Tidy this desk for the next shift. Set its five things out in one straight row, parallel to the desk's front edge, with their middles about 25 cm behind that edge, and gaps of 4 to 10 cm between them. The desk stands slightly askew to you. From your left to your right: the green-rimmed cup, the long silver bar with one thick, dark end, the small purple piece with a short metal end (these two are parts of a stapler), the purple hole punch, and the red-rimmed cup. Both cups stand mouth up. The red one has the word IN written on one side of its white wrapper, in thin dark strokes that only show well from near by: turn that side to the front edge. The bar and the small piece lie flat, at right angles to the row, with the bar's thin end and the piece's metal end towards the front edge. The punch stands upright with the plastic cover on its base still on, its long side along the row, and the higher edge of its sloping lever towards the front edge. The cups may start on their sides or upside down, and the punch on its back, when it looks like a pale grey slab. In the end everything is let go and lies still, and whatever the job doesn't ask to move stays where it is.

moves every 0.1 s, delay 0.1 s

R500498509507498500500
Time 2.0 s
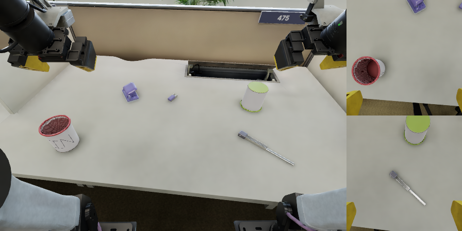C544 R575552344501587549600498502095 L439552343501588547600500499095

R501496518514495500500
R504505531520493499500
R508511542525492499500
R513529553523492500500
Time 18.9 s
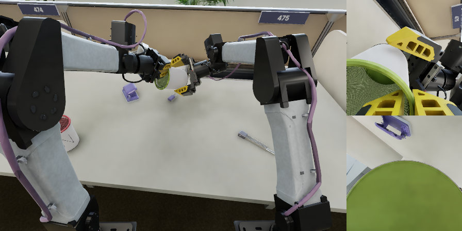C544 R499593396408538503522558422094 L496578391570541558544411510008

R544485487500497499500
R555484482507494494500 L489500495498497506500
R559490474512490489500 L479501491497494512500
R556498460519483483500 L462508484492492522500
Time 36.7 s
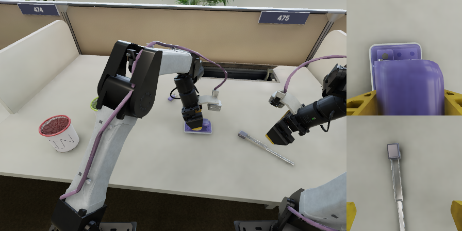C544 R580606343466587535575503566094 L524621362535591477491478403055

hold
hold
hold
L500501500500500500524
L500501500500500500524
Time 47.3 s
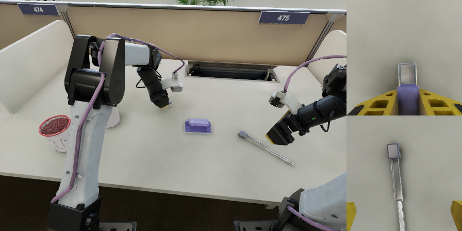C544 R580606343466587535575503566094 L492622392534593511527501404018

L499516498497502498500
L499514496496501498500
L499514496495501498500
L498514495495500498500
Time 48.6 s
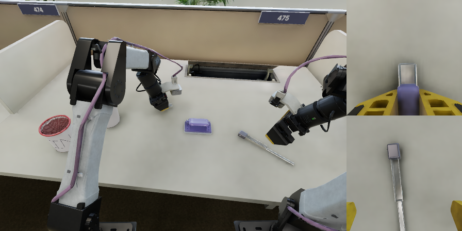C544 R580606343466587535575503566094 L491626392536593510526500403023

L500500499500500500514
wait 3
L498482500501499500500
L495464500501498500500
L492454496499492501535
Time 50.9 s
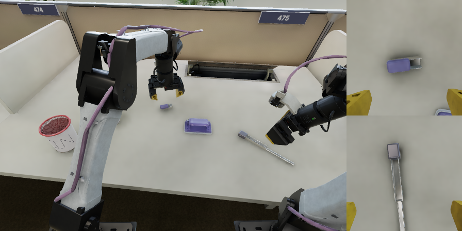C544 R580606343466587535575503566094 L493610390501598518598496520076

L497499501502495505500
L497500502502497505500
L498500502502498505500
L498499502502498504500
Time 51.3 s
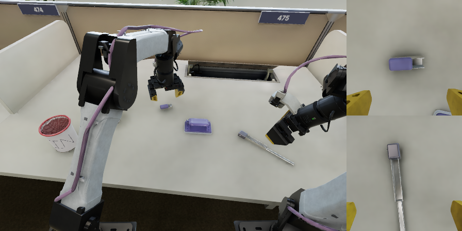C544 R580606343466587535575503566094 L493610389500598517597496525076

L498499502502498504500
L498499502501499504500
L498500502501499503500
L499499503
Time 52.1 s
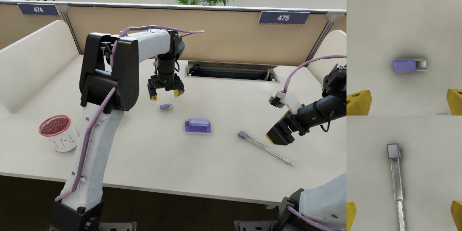C544 R580606343466587535575503566094 L492610390495598519597500526076

hold
L501510504
L502521507501501499500
L501533509
L500541509501501499500
L499540508
L499534509
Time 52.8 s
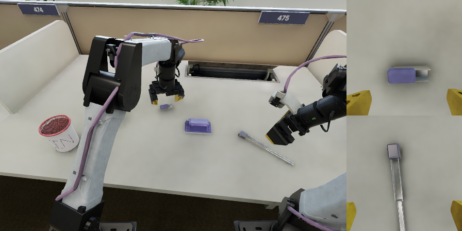C544 R580606343466587535575503566094 L492621391494598518597501526076

L500523508501501499500
L499517506
L497512503
L497508502
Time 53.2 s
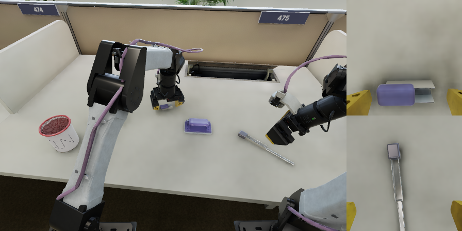C544 R580606343466587535575503566094 L493625392495598519597500526076

L496507500
L496506500
L496507499499500500496
L496506500
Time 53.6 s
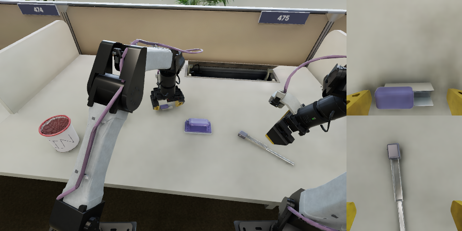C544 R580606343466587535575503566094 L493626392495598519597500526075

L496506500499500500493
L497504500499500500493
L498503500499500500493
L499502499499500500493
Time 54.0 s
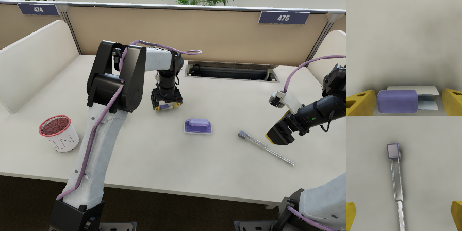C544 R580606343466587535575503566094 L492627392495598519597500526065

L500502499499500499493
L501502499499500499493
L501502499499500499493
L502502499499500499493
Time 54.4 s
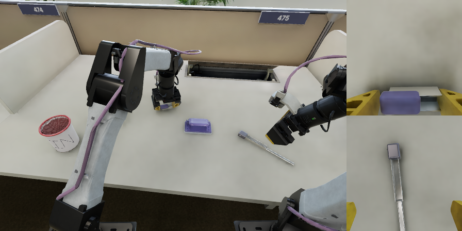C544 R580606343466587535575503566094 L491627393495598519597500526054

L502502499500500499493
L502501499500500500493
L501502499500500500495
L501502499500500500495
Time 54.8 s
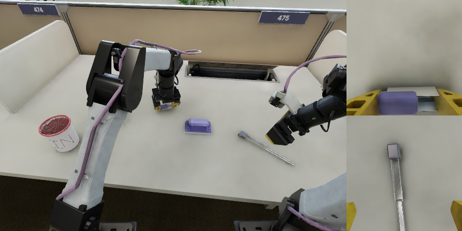C544 R580606343466587535575503566094 L491627393495598519597500526052

L501490498499500500506
L500477496
L500470498
L501463501
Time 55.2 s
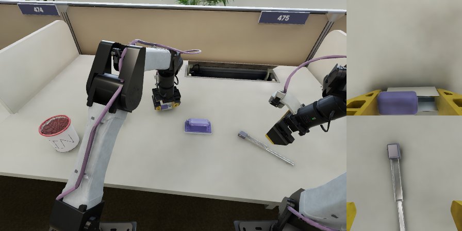C544 R580606343466587535575503566094 L492626392496598517597500526052

L501467503
L499476502
L498485498
L498487499
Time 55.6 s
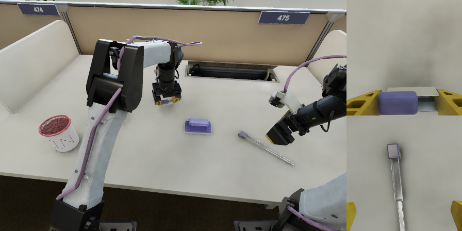C544 R580606343466587535575503566094 L492621393496598518597499526052

L499487501
L499486502
L500488502
L499490502
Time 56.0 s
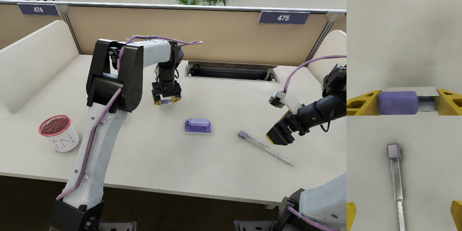C544 R580606343466587535575503566094 L492619392496599517597500526052

L499493501
L499493501
L499494502
L500494502
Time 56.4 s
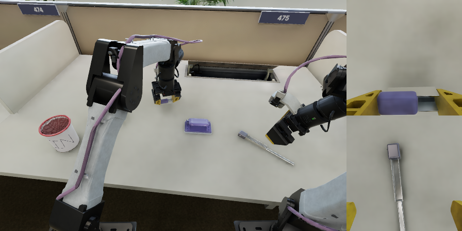C544 R580606343466587535575503566094 L492619392495599517597500526052

L500495502
L500495501
L500496501
L501496501
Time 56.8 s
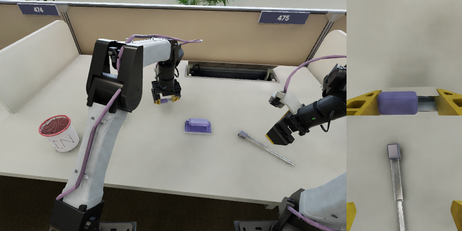C544 R580606343466587535575503566094 L492618392495598517597501526052

L501496501
L501496501
L500496501
L500496501
L500497501
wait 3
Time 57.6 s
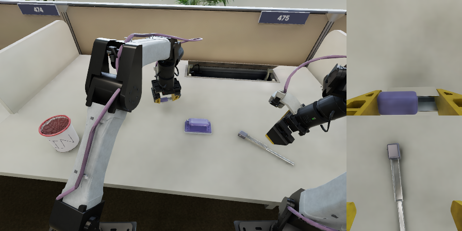C544 R580606343466587535575503566094 L492617393495598518597500526052

hold
L504502498501509498500
L508502497502518497500
L508501491502532497500
L508498488502543497500
L506497483502551498500
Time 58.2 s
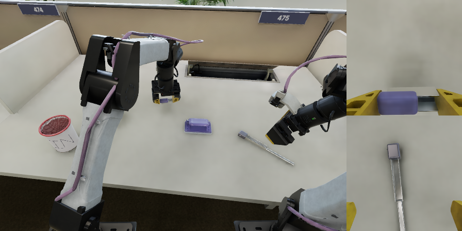C544 R580606343466587535575503566094 L492617390499598519600499509052

L504497481502555498500
L501499479502556499500
L500501477501556499500
L499503473499556499500
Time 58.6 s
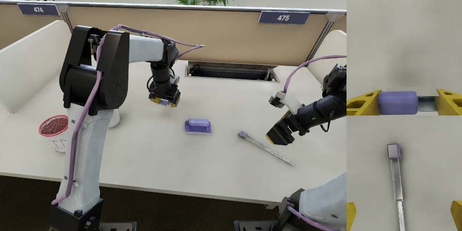C544 R580606343466587535575503566094 L492615383508598517591500459052

L499504470498556498500
L499504470498556498500
L499505469498556497500
L499507471498556498500
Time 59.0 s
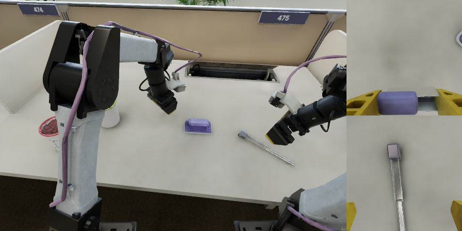C544 R580606343466587535575503566094 L492614376515598511558500419052

L497510471498556499500
L498524475497550499500
L498536479496544499500
L499538485497530498500
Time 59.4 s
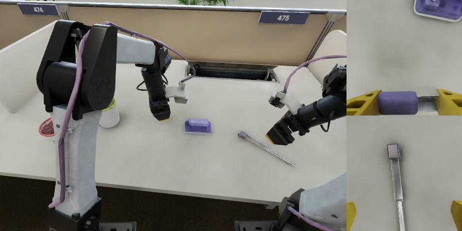C544 R580606343466587535575503566094 L491616370517598503511501401052

L502537492498518497500
L502532494497509497500
L503526496496505497500
L503522495495503497500
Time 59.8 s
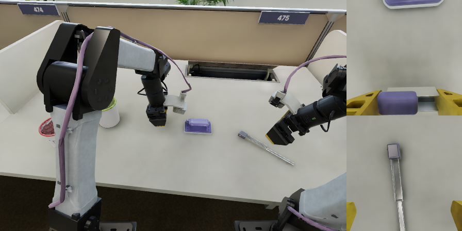C544 R580606343466587535575503566094 L491621369517598503492505400052

L502522493494501497500
L501522492493501498500
L501522491493501498500
L500518491493500498500
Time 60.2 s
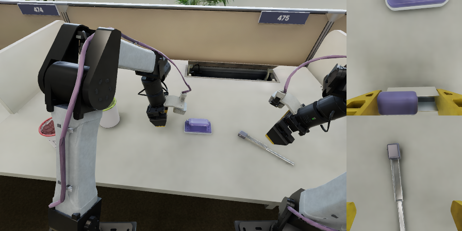C544 R580606343466587535575503566094 L491623369518598503491504401052

L500511493495500498500
L501502498
hold
hold
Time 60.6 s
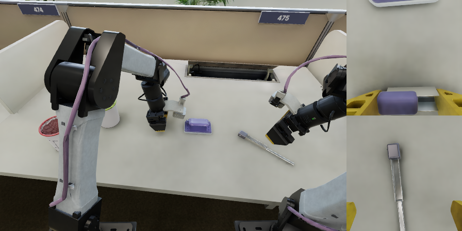C544 R580606343466587535575503566094 L491626367520598498491499400052

hold
hold
hold
L500499500500500501524
L500499500500500501524
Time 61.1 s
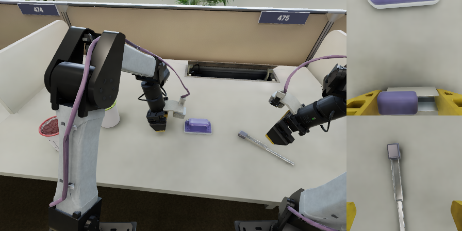C544 R580606343466587535575503566094 L491626367520598497490499400057

L500499500500500501514
hold
hold
hold
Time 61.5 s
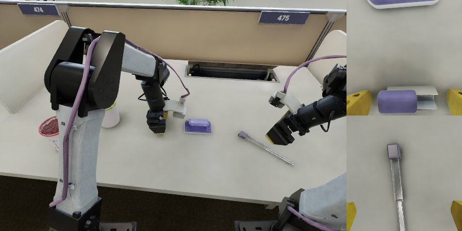C544 R580606343466587535575503566094 L491626367520598497490499400075

R497504500501497502495 L499484500501499500500
R494508499503494504495 L498469500
R494513494502491504490 L495458495500495498500
R494519488501490503490 L492451489499492497500
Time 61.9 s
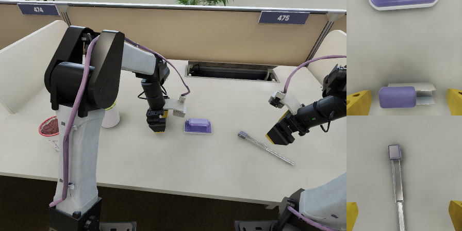C544 R579606343464586535573503568088 L491624367520598496491498400075

R496516490501493502490 L481439493505482493500
R497510494501495501490 L473430501511474489500
R499505499501497501490 L464428500514467488500
R499503501501498501490 L459432496514465488500
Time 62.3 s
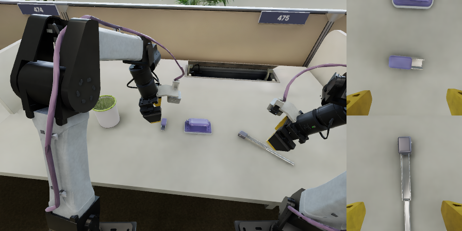C544 R578610340461586533569504572073 L485607366524597506507504400075

R499503500501499501490 L457439492512464488500
R499503500501499502490 L456443491511463489500
R499504500500499502490 L454440492513462489500
R498503499500499501490 L454435492514462489500
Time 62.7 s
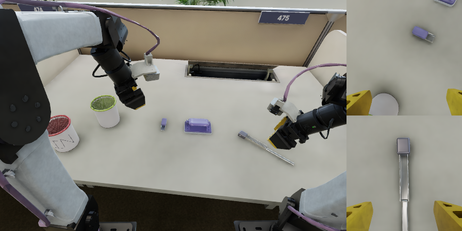C544 R579610340461585534568502573058 L469587364526592528544515411075

R498502499500500501490 L453436490514461488500
R499500500500500500490 L451438489514461488500
R499499500500500500494 L451439490515460488500
L451437491516460489500
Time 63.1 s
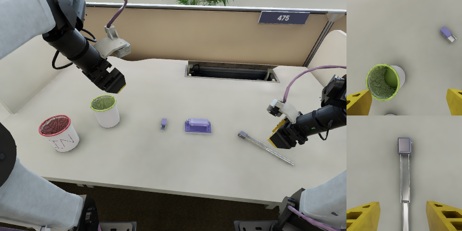C544 R578611340460585534568503573045 L453569360520585549576519438075

L451439492516460489500
L450441494515460489500
L448446496515460489500
L447449498514460489500
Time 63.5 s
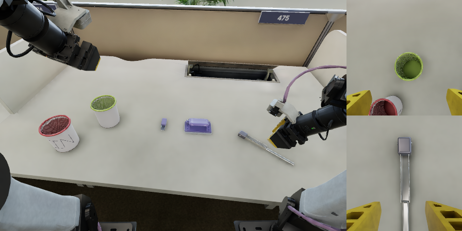C544 R578611340460585534568503573044 L435550357502575566597515480075

L453451499515466492500
L459452500515471495500
L471467500511481497500
L480481500508487499500
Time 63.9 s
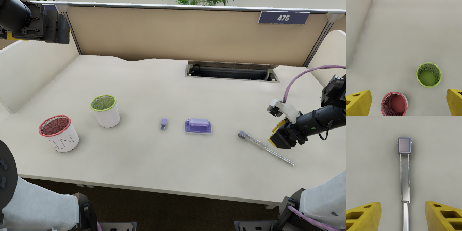C544 R578611340460585534568503573044 L423537356486567573599509511075

L488491500505493500500
L493493501504495501500
L494492501504496501500
L494492501504497501500
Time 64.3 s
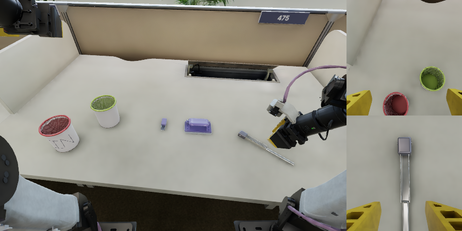C544 R578611340460585534568503573044 L421537356484567572599508515075

L494492502504497502500
L495492502504498502500
L496492502504498502500
L497493502504499502500
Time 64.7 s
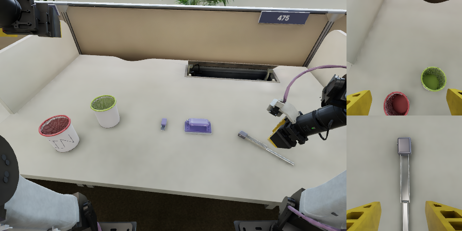C544 R578611340460585534568503573044 L420536356482566573598508517075

L499494501503499501500
L500496500
L501498498
L501499498
